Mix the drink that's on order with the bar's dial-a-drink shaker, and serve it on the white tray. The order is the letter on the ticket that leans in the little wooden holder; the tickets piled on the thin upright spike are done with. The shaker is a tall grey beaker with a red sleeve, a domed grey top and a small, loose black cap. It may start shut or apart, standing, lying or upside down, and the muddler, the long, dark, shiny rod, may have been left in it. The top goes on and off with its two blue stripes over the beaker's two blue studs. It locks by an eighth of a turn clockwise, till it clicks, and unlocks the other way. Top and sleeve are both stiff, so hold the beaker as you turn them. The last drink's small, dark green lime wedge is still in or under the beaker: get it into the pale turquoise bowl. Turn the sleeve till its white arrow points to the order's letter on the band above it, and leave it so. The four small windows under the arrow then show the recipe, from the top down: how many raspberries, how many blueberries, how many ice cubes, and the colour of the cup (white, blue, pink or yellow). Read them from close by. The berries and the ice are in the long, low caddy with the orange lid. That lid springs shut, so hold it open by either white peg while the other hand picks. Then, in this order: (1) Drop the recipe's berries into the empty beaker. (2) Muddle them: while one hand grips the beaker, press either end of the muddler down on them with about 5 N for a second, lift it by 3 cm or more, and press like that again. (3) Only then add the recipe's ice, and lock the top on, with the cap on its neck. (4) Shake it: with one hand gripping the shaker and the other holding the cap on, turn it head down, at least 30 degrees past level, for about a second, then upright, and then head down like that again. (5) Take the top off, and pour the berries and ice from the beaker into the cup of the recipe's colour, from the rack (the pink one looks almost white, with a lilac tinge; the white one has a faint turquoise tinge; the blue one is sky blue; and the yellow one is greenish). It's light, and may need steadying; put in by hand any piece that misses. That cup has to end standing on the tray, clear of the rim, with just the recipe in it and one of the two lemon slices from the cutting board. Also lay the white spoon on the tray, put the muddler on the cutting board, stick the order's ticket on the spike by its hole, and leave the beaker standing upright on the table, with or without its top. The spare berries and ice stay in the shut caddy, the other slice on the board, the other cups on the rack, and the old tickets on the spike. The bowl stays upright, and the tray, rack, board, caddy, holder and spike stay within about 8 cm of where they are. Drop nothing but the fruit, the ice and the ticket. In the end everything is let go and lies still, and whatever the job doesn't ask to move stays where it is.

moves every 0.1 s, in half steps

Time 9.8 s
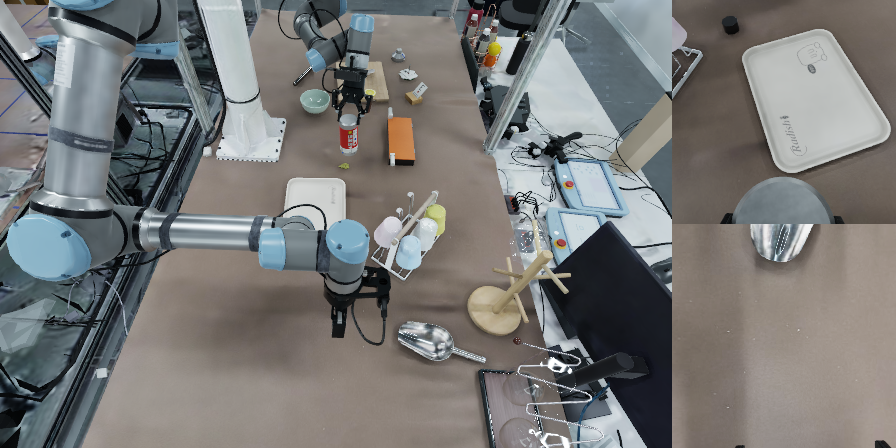C555 R502705326494600493497493400087 L512696498489585449408510537068

L547530557468544431490
L550524571464548417490
L554512586463552406490
L554496601462552396490
L551476615463550389490
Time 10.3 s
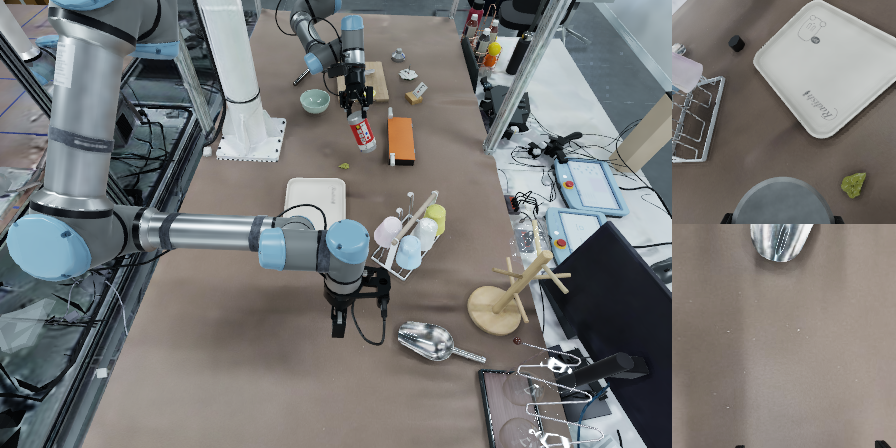C555 R502705326494600493497493400087 L520699508509575434434554552068

L547456628465544383490
L540436640467538383490
L533420649471530385490
L525410654473524388490
L518404655478516396490
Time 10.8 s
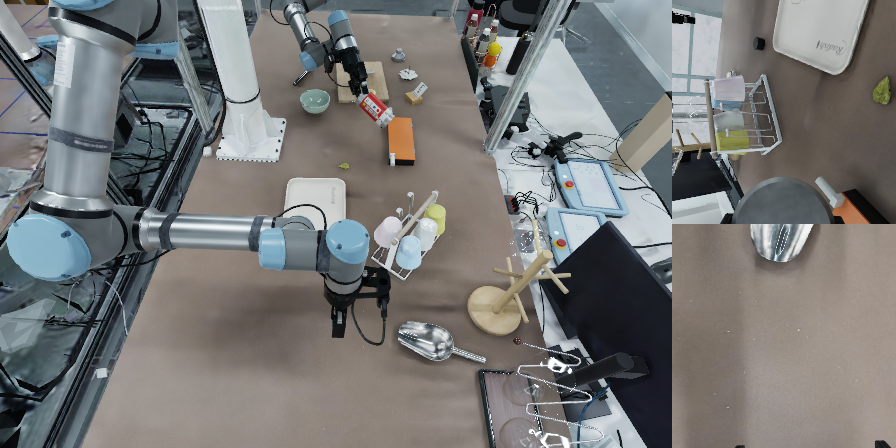C555 R502705326494600493497493400087 L526689529533549419489587548068

L513404648481510407490
L507412636485504421490
L503424614487500437490
L502444586491498455490
L499464559495498470490
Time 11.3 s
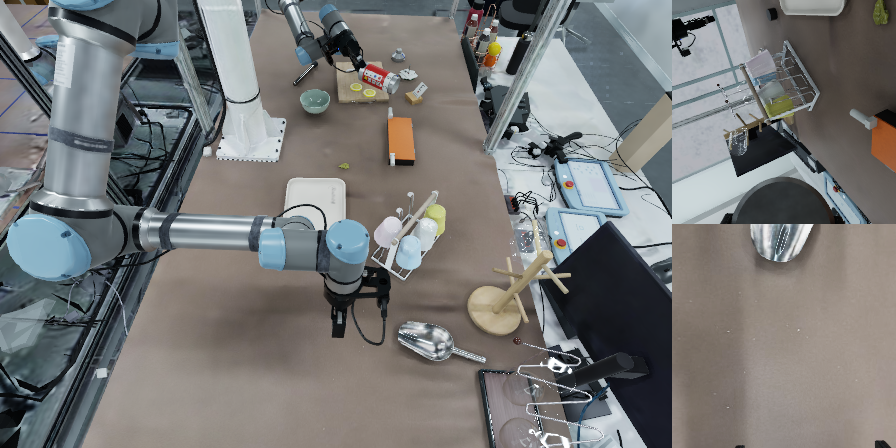C555 R502705326494600493497493400087 L528677547546527415525588541068

L498480534496500482490
L498492518499500492490
L497496510
L498500504
hold
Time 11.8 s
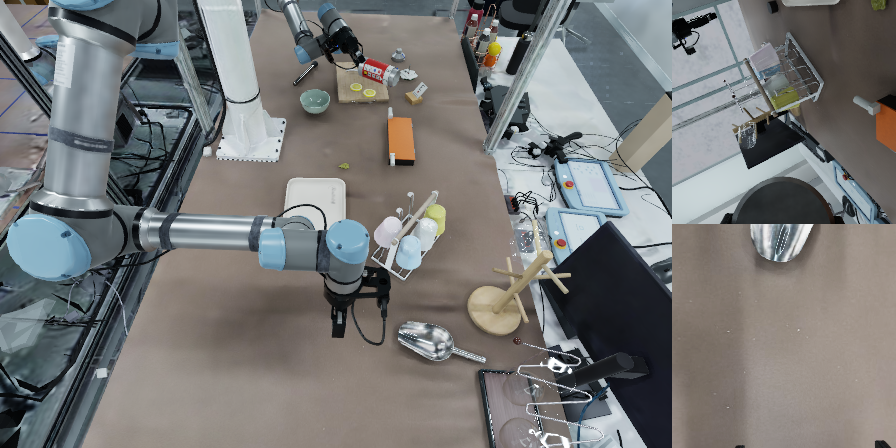C555 R502705326494600493497493400087 L528675550547523415530587540068

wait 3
R522498514500490498500
R578496552503466490500
R658488615506428479500
R736480697508388467500
R705482678507400469500
R653486642505424477500
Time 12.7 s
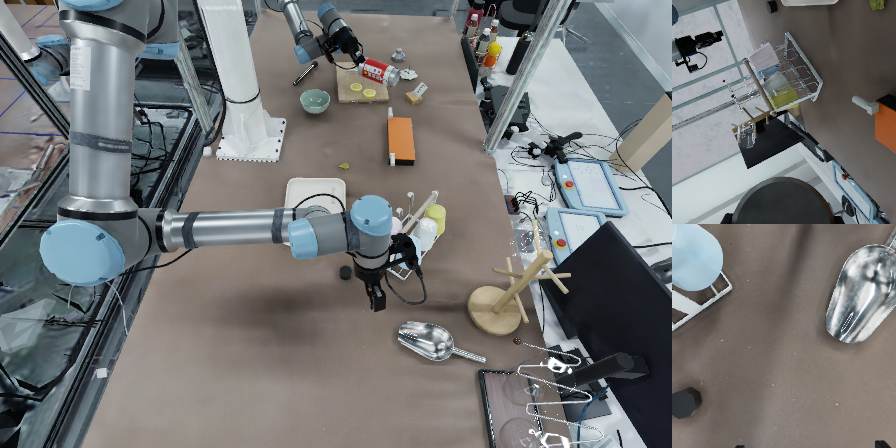C555 R524703343507600496532494406087 L528675551547523415529587540068

R671480698507406471500
R698468777510380461500
R669472747508396465500
R625478693507420473500
R622468738509408469500
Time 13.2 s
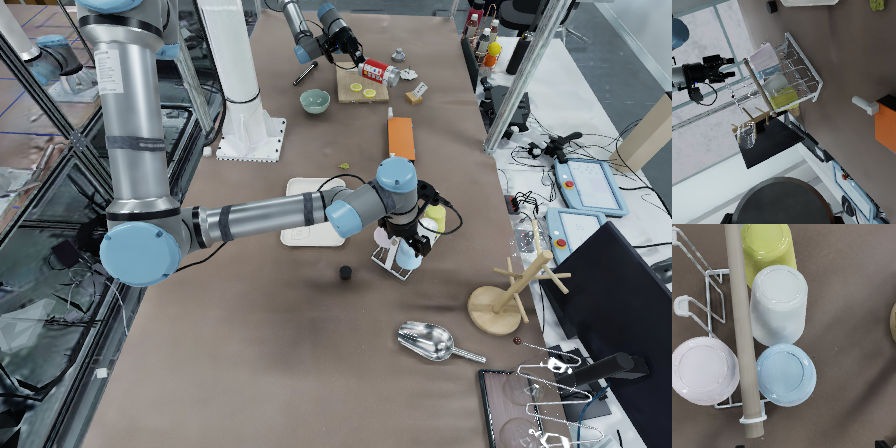C555 R549699375523597508572488432087 L528675551547524415529587540068

R619460782510396463500
R596464743508412467500
R583460754510410465500
R556466707509428471500
R537476649506450479500
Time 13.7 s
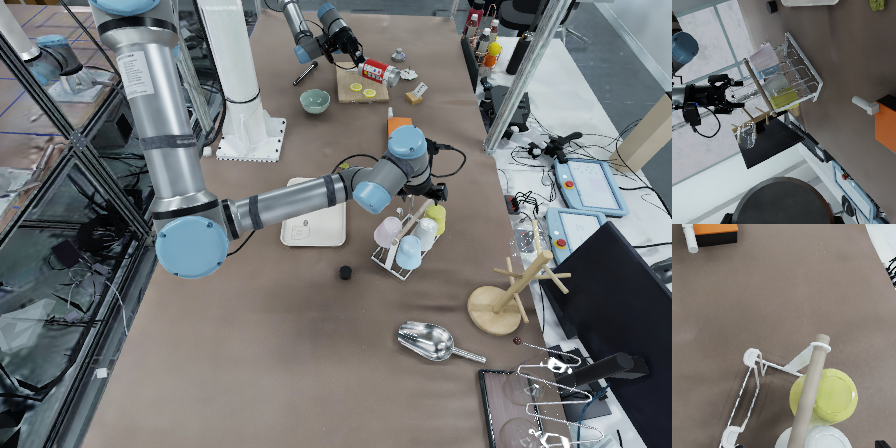C555 R563694411532592525592476469087 L528675551547523415529587540068

R521484594505468487500
R510492551501482494500
R505498526502492498500
R502500514
R501500508
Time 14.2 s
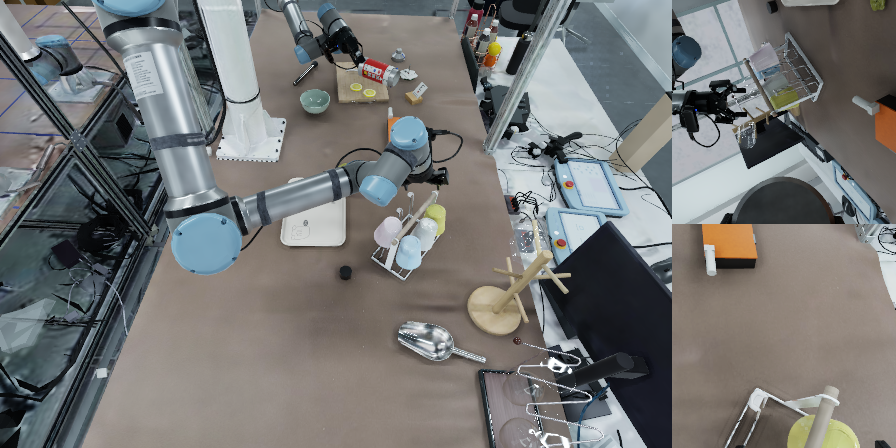C555 R565692420533590529594473479087 L528675550547523415529587540068

R500500504
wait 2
R502500518500494498500
R509498561503480492500
R517492629506458481500
R518484709511432469500
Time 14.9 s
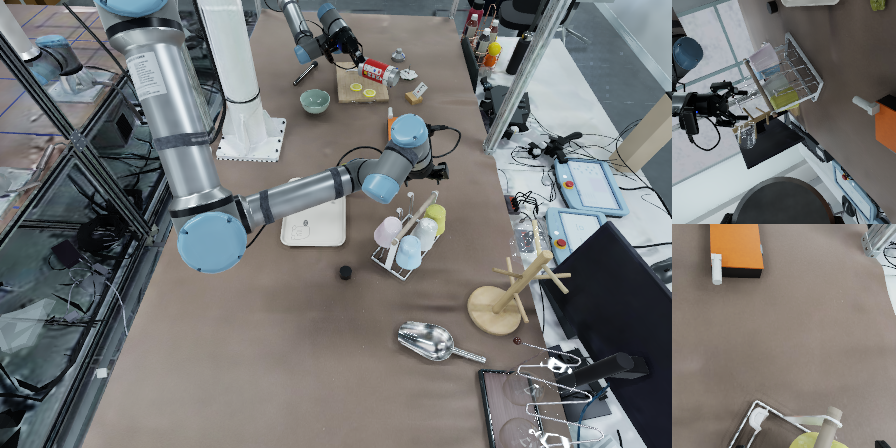C555 R566692427533588533594470486087 L528675550547523415529587540068

R510474785515410456500
R505476743514424464500
R484466786519412456500
R482474713516436466500
R459460760521422457500
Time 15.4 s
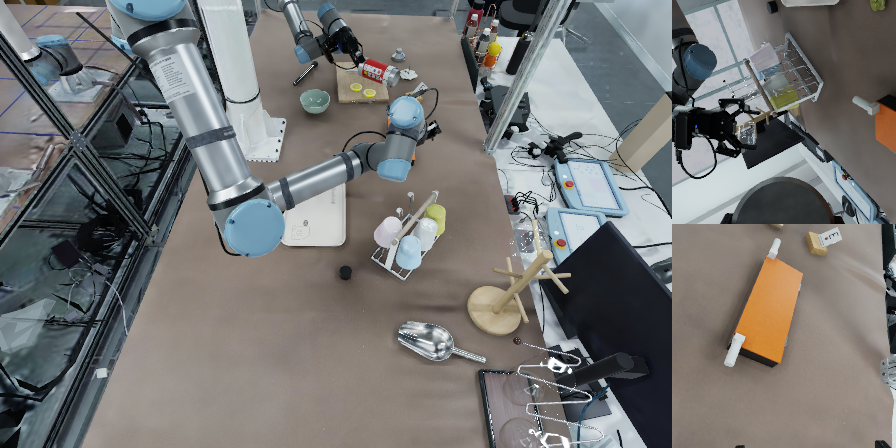C555 R566688465532578554585451521087 L528675550547523415529587540068

R464468697518442468500
R438454749525426457500
R411440780533418450500
R421448730528432459500
R401438743533428454500
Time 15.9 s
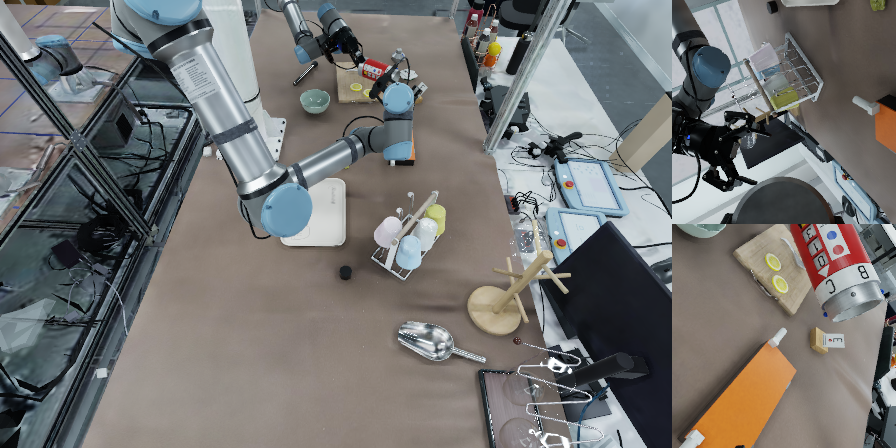C555 R557681502523563574559431541087 L528675550547523415529587540068

R391434728533432454500
R389434710533438456500
R404444668528450465500
R432460612521466475500
R457476565513480487500
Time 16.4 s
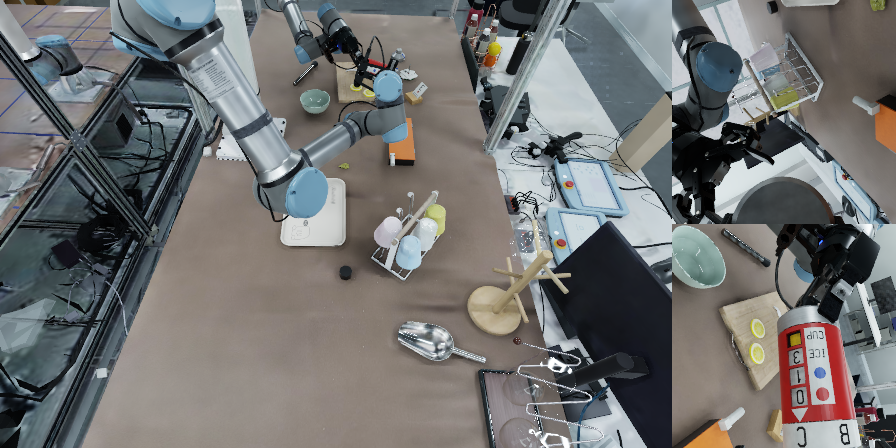C555 R543672530510548587532415542087 L528675550547523415529587540068

R478486535507490493500
R488494517504496496500
R495498509
R496498504
hold
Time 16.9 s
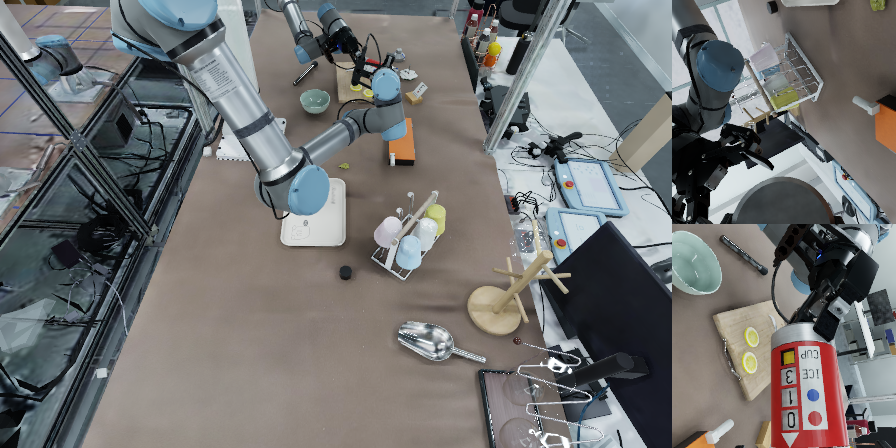C555 R541671533509545589528414541087 L528675550547523415529587540068

hold
hold
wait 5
R505514528
R513536581
R516546609
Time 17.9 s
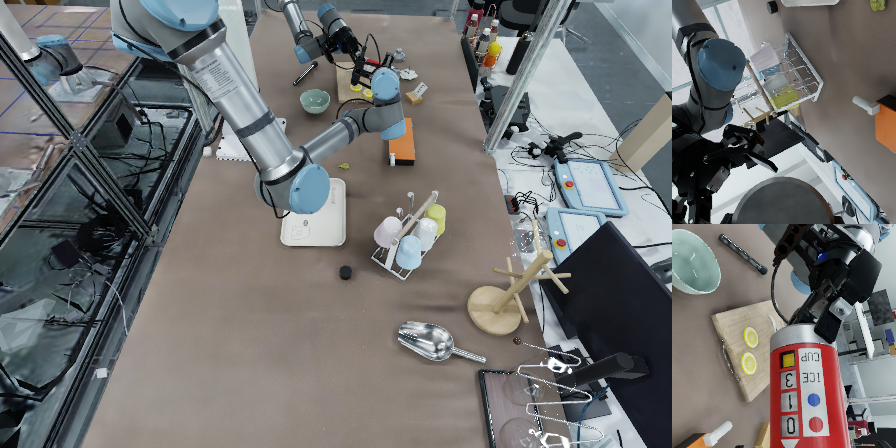C555 R541673536509545589528413541087 L528675550547523415529587540068

R513540597
R508528572
R505514542
R502506522
R501502512
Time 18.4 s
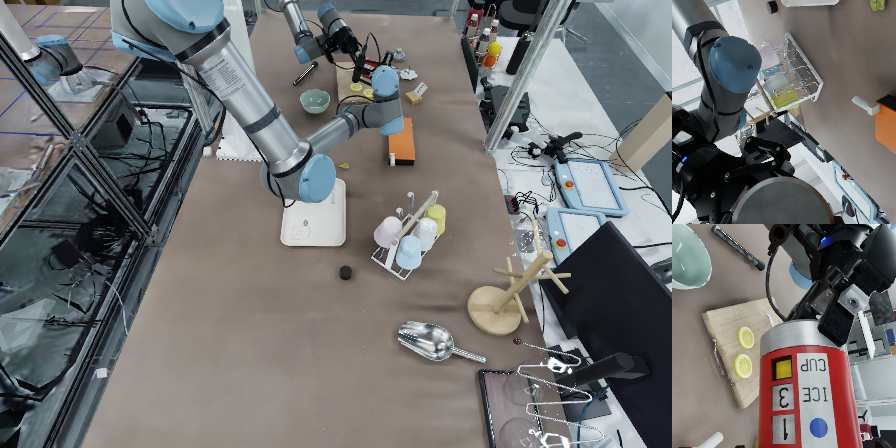C555 R542677546509545589528413541087 L528675550547523415529587540068

R501500506
R502500504
hold
hold
R500498502500498500460
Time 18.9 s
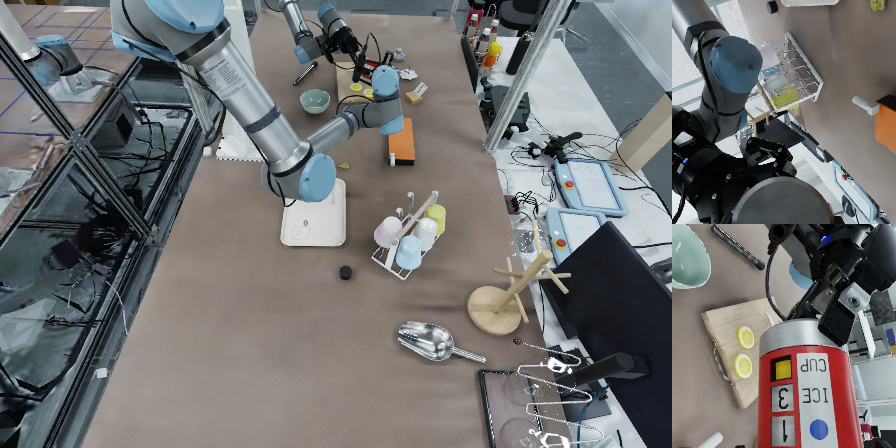C555 R543677547509545589528413541087 L528675550547523415529587540068

R500498500500498500460
R500498500500498500460
hold
R502498500500500500460
R502496500500500498460
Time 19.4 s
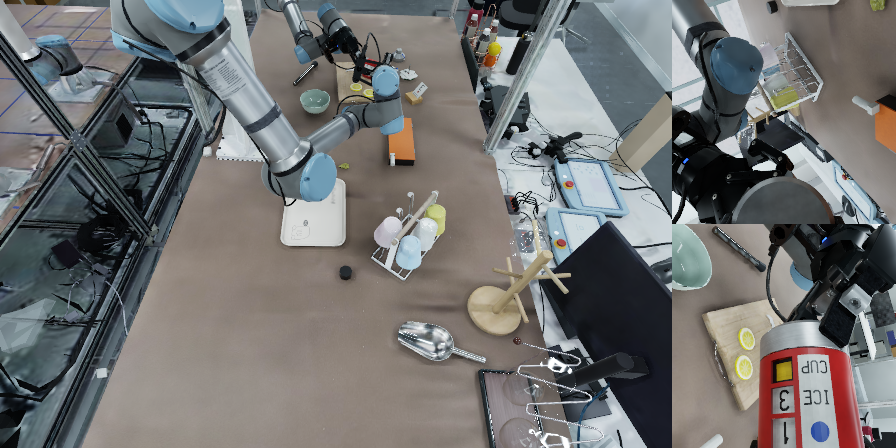C555 R542677547508545589528414542068 L528675550547523415529587540068

R502496500500500498460
R502496500500500498460
hold
hold
hold
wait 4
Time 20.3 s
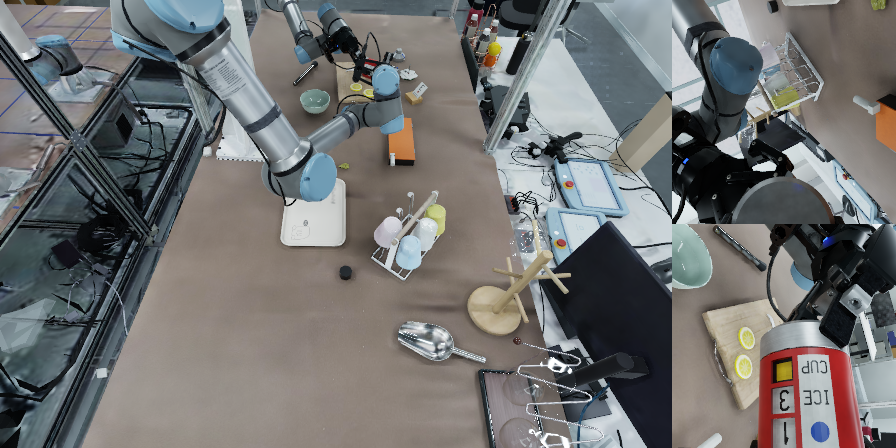C555 R543677547509546589527413542068 L528675550547523415530587540068

hold
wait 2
L498502500500500500519
L498502500500500500519
L498502500500500500519
L498502500500500500519
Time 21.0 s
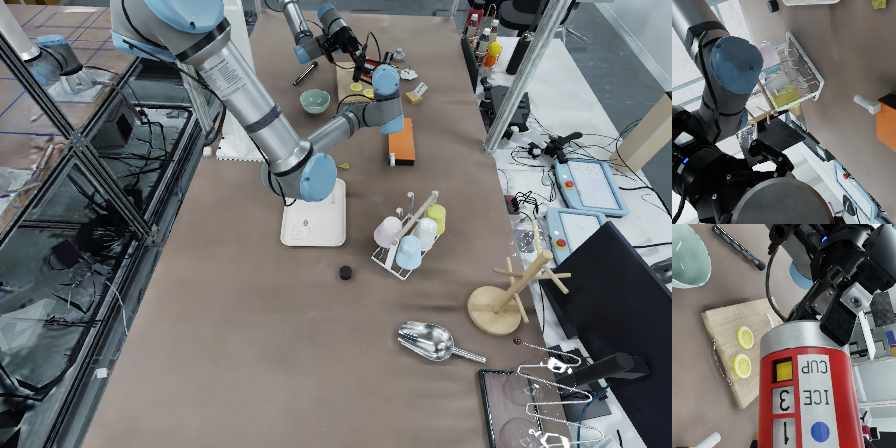C555 R543676547509545589527413542068 L528675550547523415530587540077

L498502500500500500518
R496504500
R496504500
R496504500
R498504500
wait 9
L485496528
L458482577
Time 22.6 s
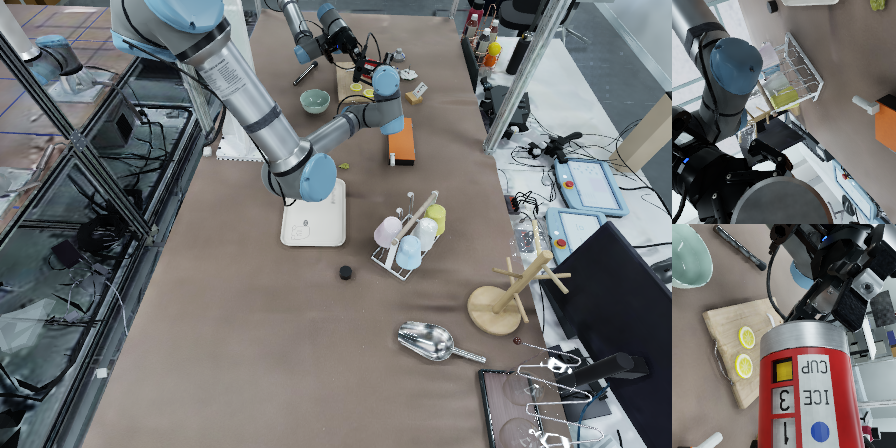C555 R543677547509546589527413542068 L527675552547523415530587540087

L443472601
L450472588
L465478562
L480486534
L490492517
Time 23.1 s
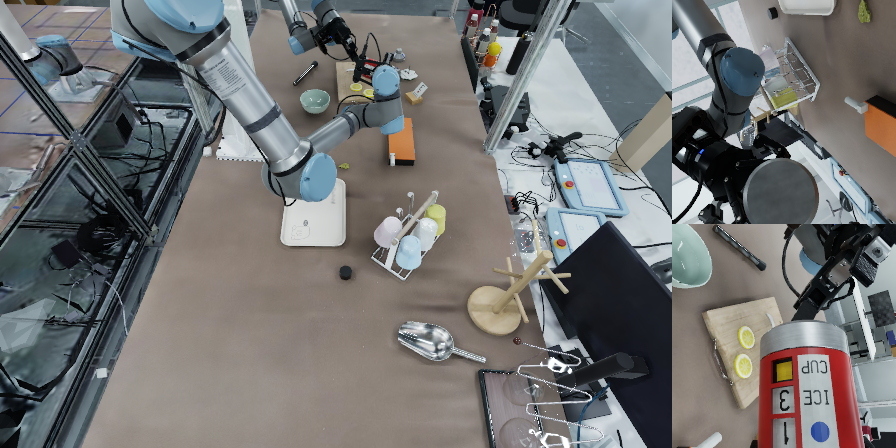C555 R543677547509545589527413542068 L521672563547523415530587540087

L495494507
L496496502
L498496500
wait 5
R498502500
R498508502499500494490
R497518506499500488490
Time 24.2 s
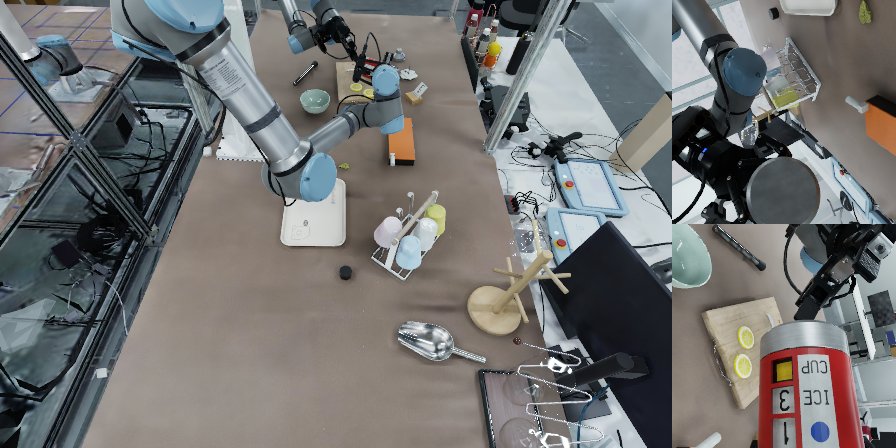C555 R543677547509545589527413542068 L521671563547523415530587540087

R495532511500500478490
R493548513498500468490
R491560513495500458490
R488570515494498448490
R485580514489498441490
